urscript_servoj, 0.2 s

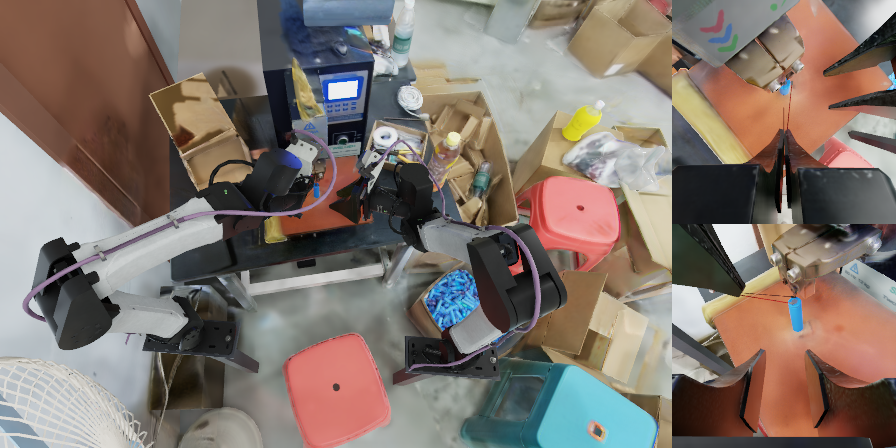R joints 26 93 40 40 -47 -1, 315 -13 137, 29 94 -16, 94 -31 -15, 38. L joints -44 77 60 -23 -14 -11, 293 66 174, 71 -34 -62, -43 -90 -1, 1. Camera -121 -33 861, 45 2 -89, 8 -100 1
servoj([0.4488, 1.6310, 0.6982, 0.7040, -0.8130, -0.0180]) # right
rq_move(143) # right
servoj([-0.7689, 1.3429, 1.0443, -0.3986, -0.2528, -0.1990]) # left
rq_move(252) # left

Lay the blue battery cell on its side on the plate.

servoj([0.5090, 1.5971, 0.5968, 0.8649, -0.6156, -0.0649]) # right
rq_move(144) # right
rq_move(255) # left
